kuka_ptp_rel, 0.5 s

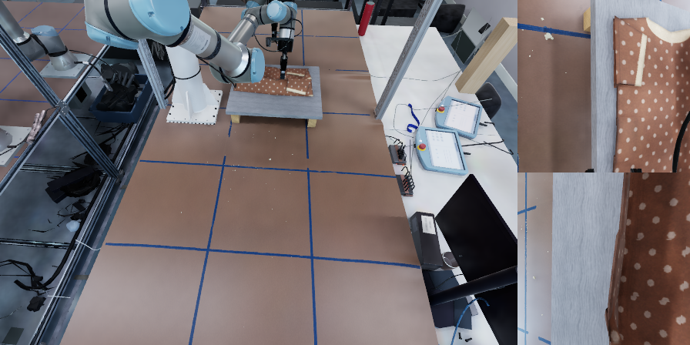R joints 27 -6 51 -128 96 -116, 459 50 176, -4 -57 -82, 1 82 -58, 12. L joints -53 -92 -111 -135 -140 -72, 404 330 227, -1 -50 -86, -2 -86 50, 36. Camera 418 -1121 1002, -4 57 -82, 100 7 0

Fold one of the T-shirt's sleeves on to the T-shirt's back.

R: PTP_REL {A1 -0.20, A2 1.00, A3 -2.19, A4 1.22, A5 -0.03, A6 0.20}
R: GRIP(0.0)
L: GRIP(37.0)
